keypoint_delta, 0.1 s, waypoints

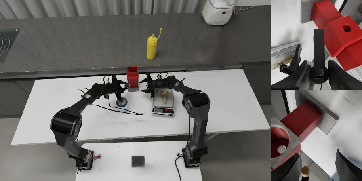R 31 892 585, -78 57 25, 24 64 -73, 48. L -70 823 545, 61 59 53, -23 -51 83, 25. Camera 983, -1 85 53, 100 1 0

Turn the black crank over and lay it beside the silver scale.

R494469491486480483482479493 L509491500529502461519472501
